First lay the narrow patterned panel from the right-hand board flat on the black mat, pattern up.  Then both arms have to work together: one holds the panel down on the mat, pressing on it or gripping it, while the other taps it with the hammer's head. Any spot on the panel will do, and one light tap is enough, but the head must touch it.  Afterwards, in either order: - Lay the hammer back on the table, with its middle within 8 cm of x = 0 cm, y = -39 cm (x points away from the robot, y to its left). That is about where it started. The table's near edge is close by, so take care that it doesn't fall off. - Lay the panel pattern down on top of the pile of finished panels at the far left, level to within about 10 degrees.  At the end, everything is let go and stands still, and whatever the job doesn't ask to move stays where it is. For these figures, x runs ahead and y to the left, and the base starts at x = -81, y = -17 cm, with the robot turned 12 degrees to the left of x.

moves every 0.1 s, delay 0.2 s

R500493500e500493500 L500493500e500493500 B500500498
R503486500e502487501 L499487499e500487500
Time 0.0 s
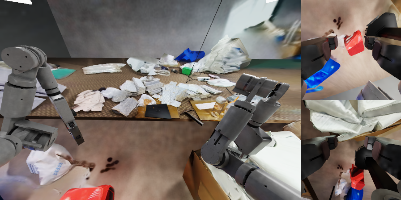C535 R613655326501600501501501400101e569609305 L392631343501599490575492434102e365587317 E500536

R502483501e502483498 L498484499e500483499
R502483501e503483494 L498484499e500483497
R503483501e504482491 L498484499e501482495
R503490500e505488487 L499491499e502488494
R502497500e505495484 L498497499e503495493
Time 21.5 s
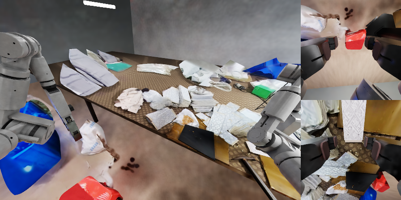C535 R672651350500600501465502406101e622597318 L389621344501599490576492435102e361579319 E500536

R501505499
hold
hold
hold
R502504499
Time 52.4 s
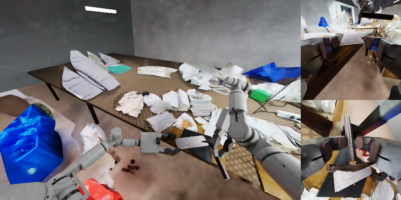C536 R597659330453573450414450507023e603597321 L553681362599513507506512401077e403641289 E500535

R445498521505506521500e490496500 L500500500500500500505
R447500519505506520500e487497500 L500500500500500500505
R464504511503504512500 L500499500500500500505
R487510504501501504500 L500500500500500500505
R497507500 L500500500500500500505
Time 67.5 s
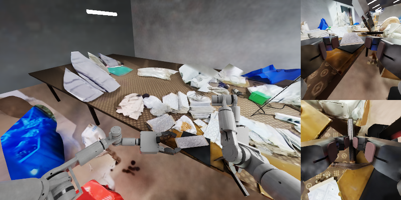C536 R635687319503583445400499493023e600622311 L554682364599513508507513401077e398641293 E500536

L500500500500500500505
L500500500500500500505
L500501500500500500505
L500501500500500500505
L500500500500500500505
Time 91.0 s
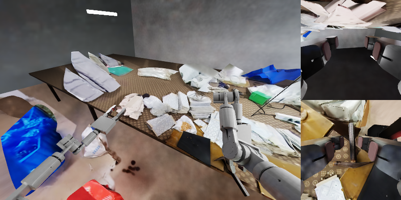C536 R636682319503583444400499494060e599620313 L429665444539498592408499539101e366648266 E500536

hold
hold
hold
hold
hold
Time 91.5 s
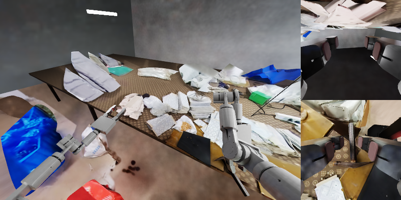C536 R636682319503583444400499494060e599620313 L429665444539498592408499539101e366648266 E500536

hold
hold
hold
hold
hold
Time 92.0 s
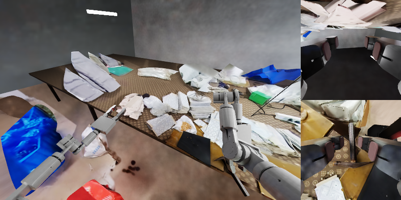C536 R636682319503583444400499494060e599620313 L429665444539498592408499539101e366648266 E500536

hold
hold
hold
hold
hold
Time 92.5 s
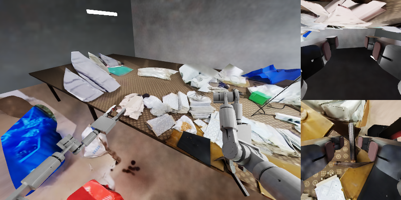C536 R636682319503583444400499494062e599620313 L429665444539498592408499539101e366648266 E500536

hold
hold
hold
hold
hold
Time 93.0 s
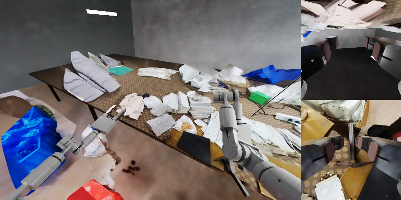C536 R636682319503583444400499494060e599620313 L429665444539498592408499539101e366648266 E500536

hold
hold
hold
hold
hold
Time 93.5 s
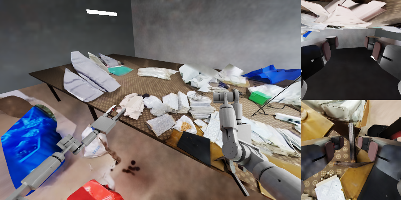C536 R636682319503583444400499494062e599620313 L429665444539498592408499539101e366648266 E500536

hold
hold
hold
hold
hold
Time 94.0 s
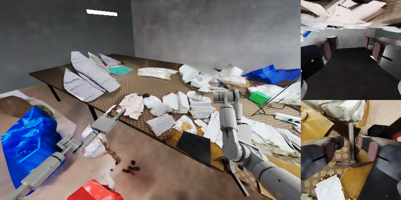C536 R636682319503583444400499494060e599620313 L429665444539498592408499539101e366648266 E500536

hold
hold
hold
hold
hold
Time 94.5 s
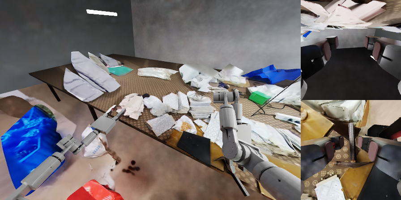C536 R636682319503583444400499494062e599620313 L429665444539498592408499539101e366648266 E500536

hold
hold
hold
hold
R495508508497495499491
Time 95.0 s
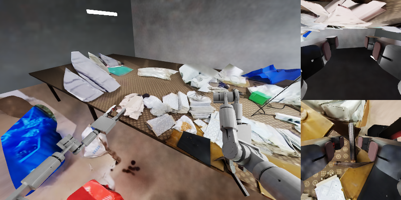C536 R636682319503583444400499494060e599620313 L429665444539498592408499539101e366648266 E500536

R490515516494490499490
R492517510496493500500
R498516502499498500492
R500514501500500500495
R500513500500500500511
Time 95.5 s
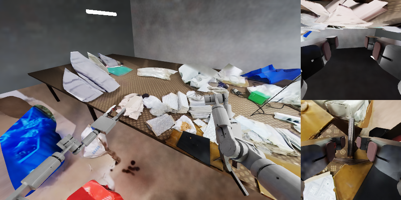C536 R633688323509580441401499485040e596617315 L429665444539498592408499539101e366648266 E500536

R500510500
R500508499
R500504499
hold
R500501500500500500481
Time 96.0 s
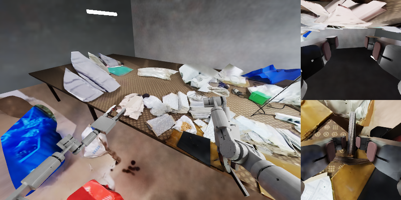C536 R634692323509580441401500484044e596619314 L429665444539498592408499539101e366648266 E500536

R500501500500500500480
hold
R500500500500500500509
hold
R500499500
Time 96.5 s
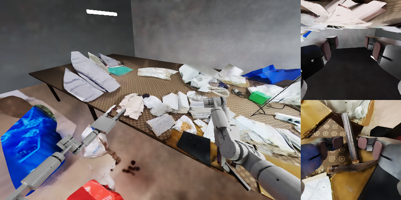C536 R634693323509580441401500484024e597619314 L429665444539498592408499539101e366648266 E500536

hold
hold
hold
hold
hold
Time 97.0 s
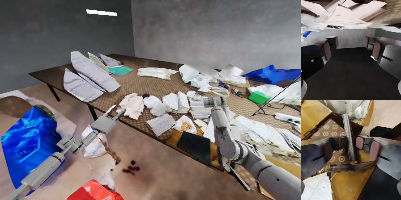C536 R634693323509580441401500484024e597619314 L429665444539498592408499539101e366648266 E500536

hold
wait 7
R501497500
R503494499
R510491493500504500500
R515490489500507500500
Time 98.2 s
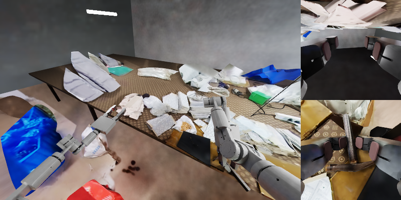C536 R633692323509580441401499484024e598619314 L429665444539498592408499539101e366648266 E500536

R520495483500511500500
R522499478500515500500
R524501477500516500500
R524502477500516500500
R517506483500511500500
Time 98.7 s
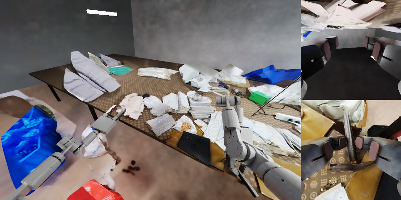C536 R643689314496580441400499505024e606621313 L429665444539498592408499539101e366648266 E500536

R511510490500505500500
R505509495
R503506497
R501503499500500499534
R500502500500500499534
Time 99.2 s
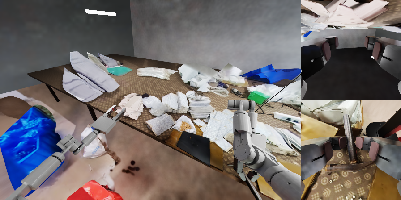C536 R648693309490580441401499515024e614623311 L429665444539498592408499539101e366648266 E500536

R500502500500500500511
hold
R500500500500500500505
R500499500
R500494500500500500508
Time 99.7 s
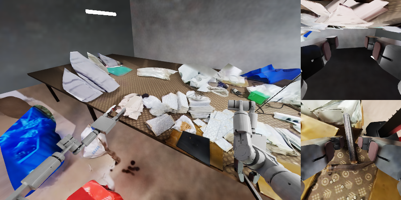C536 R649693309491581441401499515055e614623311 L429665444539498592408499539101e366648266 E500536

R500490500500500500508
R500483500500500500515
R501478501500500500513
R503471509500500500523
R505466515500500500518
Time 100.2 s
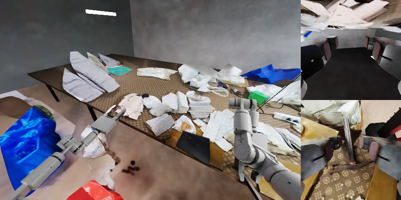C536 R648688309490580441401499515073e614621312 L429665444539498592408499539101e366648266 E500536

R505472516500500500515
R505480514500500500508
R503489508
R501497502
hold
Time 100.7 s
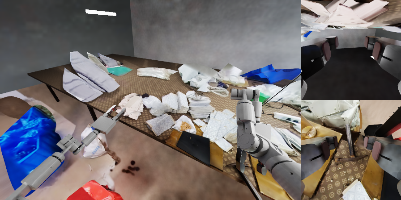C536 R650674315490580441401499515101e617612318 L429665444539498592408499539101e366648266 E500536

hold
hold
hold
hold
hold
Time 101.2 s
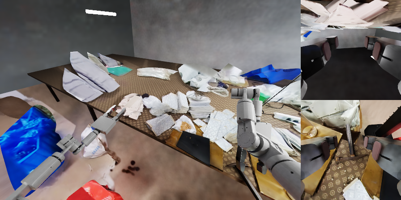C536 R650674316490580441401499515101e617611318 L429665444539498592408499539101e366648266 E500536

hold
hold
hold
hold
hold
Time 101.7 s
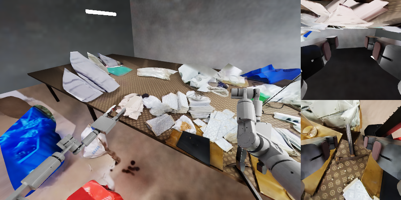C536 R650674316490580441401499515101e617611318 L429665444539498592408499539101e366648266 E500536

hold
hold
hold
hold
hold
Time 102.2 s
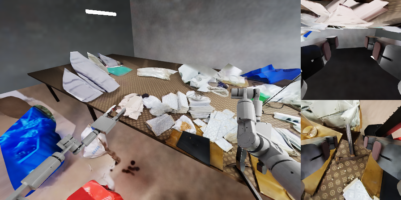C536 R650674316490580441401499515101e617611318 L429665444539498592408499539101e366648266 E500536

done
